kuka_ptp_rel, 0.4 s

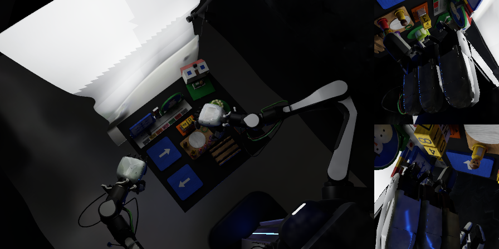R joints -21 -63 48 -99 -28 48, 419 -42 99, -14 67 -73, -97 -23 -3, 57, tips 39 113 69, 42 30 76, 23 74 5, 38 72 -9, 49 71 -26. L joints 11 -47 91 102 -59 -30, 440 271 160, -48 -39 -78, 63 -78 1, 18, tips 34 -95 73, 35 -49 74, 17 -76 7, 31 -76 -4, 42 -79 -24. Camera 215 248 1392, 21 -19 -96, -68 -74 0

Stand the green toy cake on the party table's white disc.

R: PTP_REL {A1 3.62, A2 1.86, A3 14.63, A4 -1.40, A5 30.81, A6 -9.17}
R: GRIP(85.7)
R: SET_thumb({thumb_x -1.7, thumb_y 11.0, thumb_z 0.1})
R: SET_index({index_x -2.0, index_y -11.0, index_z 1.1})
L: GRIP(21.3)
